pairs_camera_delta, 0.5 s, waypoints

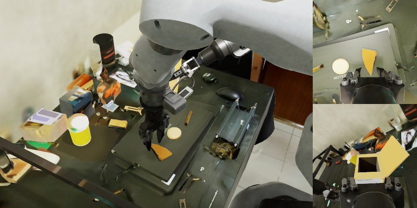R 41 -77 996, -84 52 14, 13 -4 99, 64. L -7 122 915, -1 72 70, -71 49 -51, 43. Camera 771, 0 -72 -70

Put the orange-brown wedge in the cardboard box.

R: position x=+0 y=+0 z=+0 rotation rx=+0.0 ry=-0.1 rz=+0.0 grip=-41 | L: position x=-1 y=+0 z=+0 rotation rx=-0.1 ry=-0.4 rz=-0.2 grip=-43
